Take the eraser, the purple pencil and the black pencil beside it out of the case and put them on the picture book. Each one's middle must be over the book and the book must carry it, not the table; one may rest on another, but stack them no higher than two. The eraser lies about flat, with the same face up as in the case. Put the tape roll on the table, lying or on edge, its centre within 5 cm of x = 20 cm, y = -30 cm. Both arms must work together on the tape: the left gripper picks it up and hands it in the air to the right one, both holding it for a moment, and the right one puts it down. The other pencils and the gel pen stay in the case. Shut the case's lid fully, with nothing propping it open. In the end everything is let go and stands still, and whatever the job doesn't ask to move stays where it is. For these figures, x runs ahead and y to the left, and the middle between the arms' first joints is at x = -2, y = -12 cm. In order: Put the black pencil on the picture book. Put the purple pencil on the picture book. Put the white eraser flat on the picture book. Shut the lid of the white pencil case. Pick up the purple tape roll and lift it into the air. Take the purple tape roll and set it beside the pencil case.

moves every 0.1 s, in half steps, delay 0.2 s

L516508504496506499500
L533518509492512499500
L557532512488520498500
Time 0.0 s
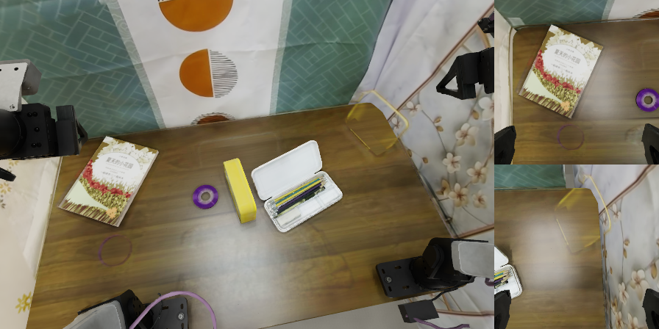C562 R598589344495588547599499512090 L423588312489588547599503517090

L569544516482524500500
L557538512484520500500
L557536512484520500490
L559538510484520502490
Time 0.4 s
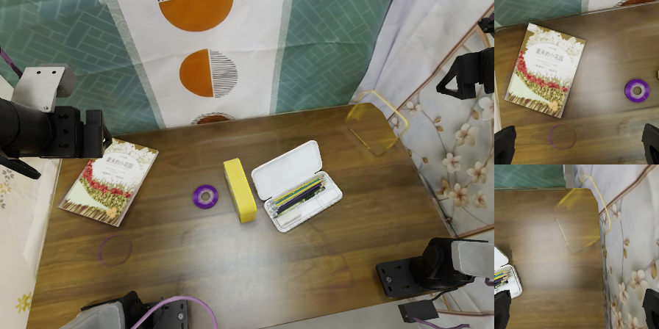C562 R598589344495588547599499512090 L434593314497591542600503502090

L559538508484520502494
L563542509482520501484
L565542509482520501485
L566540507482522501492
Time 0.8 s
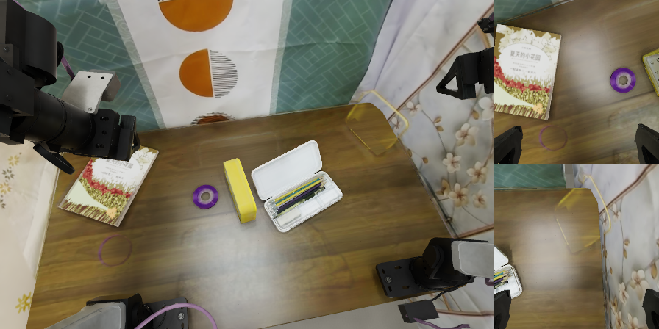C562 R598589344495588547599499512090 L444598316502593536599502489073

L568542505481522503480
L568542503483522506480
L550532501487516504489
L553534499487516506480
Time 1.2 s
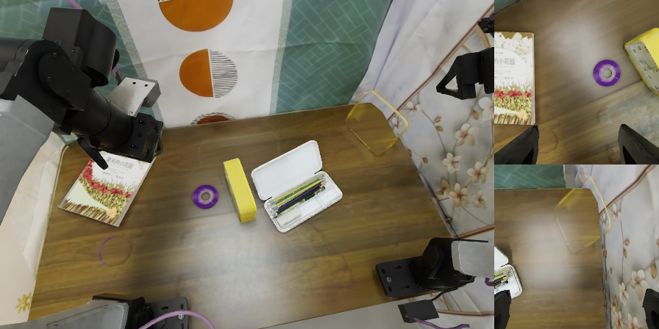C562 R598589344495588547599499512090 L457604317506596527597501474045

L557534500487518506481
L559536500487518506490
L567538499485522506489
L569534499487522508489
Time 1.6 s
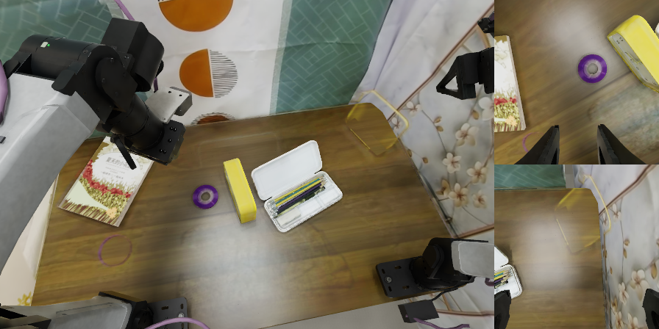C562 R598589344495588547599499512090 L466610317506598519593502463026

L573532498487522508494
L577530497489524509500
L575528496491524509500
L574528494491524509500
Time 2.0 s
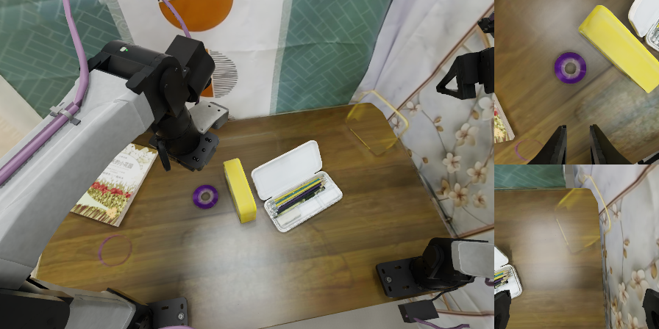C562 R598589344495588547599499512090 L479617315504599509587501450016

L574528490490524511500
L572530488490524513500
L571530486490524513500
L569532481490524515500
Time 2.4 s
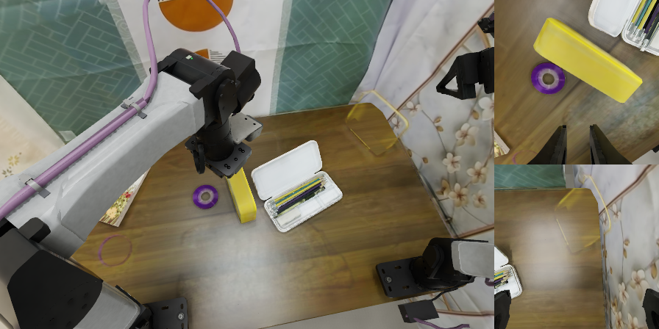C562 R598589344495588547599499512090 L492622314501600504578501437016

L568532477488524514500
L564530475488524516500
L560532472487524518500
L559534468487526518500
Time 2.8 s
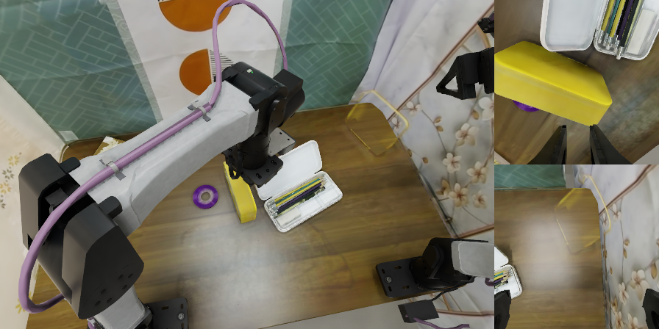C562 R598589344495588547599499512090 L505628311497600499568502427016

L551532469487524518500
L536548473485520522500
L521560479482516526500
L506560483482512526500
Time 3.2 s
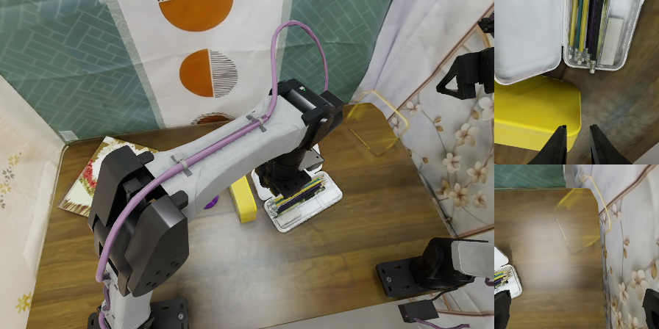C562 R598589344495588547599499512090 L517635307491599495559502419016

L492556483487508520500
L484542484490506515500
L482534487494506511500
L483534490494504511500
